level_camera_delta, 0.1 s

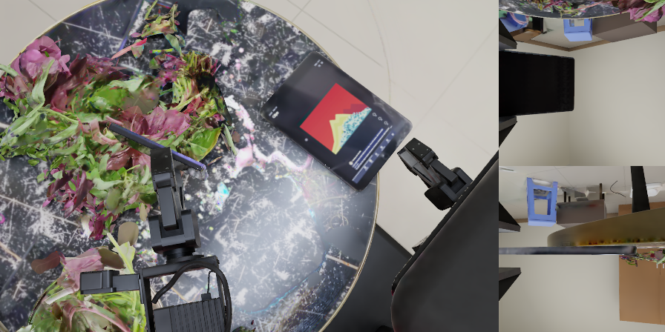R 302 894 240, -66 2 75, -1 -100 1, 37. L -113 650 160, -18 0 98, 0 -100 0, 67. Camera 898, 0 97 23, 100 0 0

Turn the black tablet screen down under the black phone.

R483498515501500501499 L500500500500500500459
